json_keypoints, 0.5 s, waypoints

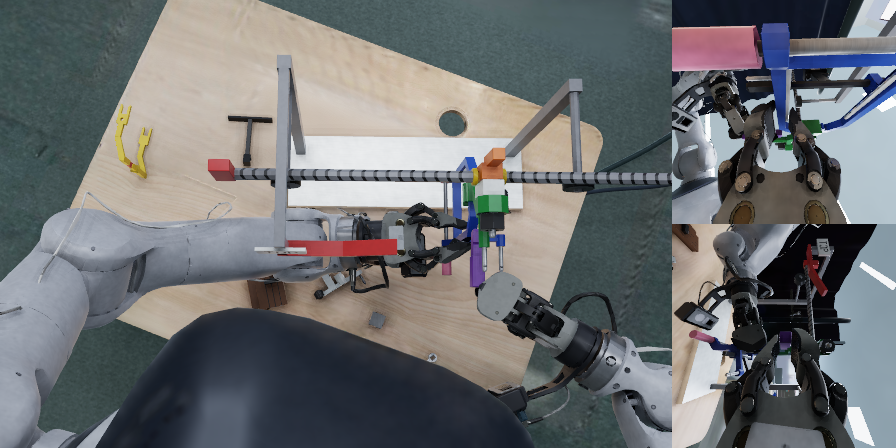R 305 -145 269, 16 99 1, -3 0 100, 15. L 377 -110 206, 37 -89 28, 92 39 0, 14. Camera 193 9 1092, 15 6 -99, 37 -93 0
{"right": {"points": [285.7, -263.1, 268.7, 305.9, -144.7, 251.7, 304.8, -144.8, 287.2]}, "left": {"points": [332.6, -3.4, 172.8, 393.0, -103.1, 206.1, 361.2, -116.4, 206.1]}}

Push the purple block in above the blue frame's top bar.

{"right": {"points": [300.6, -258.8, 266.4, 319.0, -140.2, 257.6, 318.0, -140.2, 277.5]}, "left": {"points": [332.6, -3.4, 173.2, 386.4, -105.9, 206.1, 367.9, -113.7, 206.1]}}
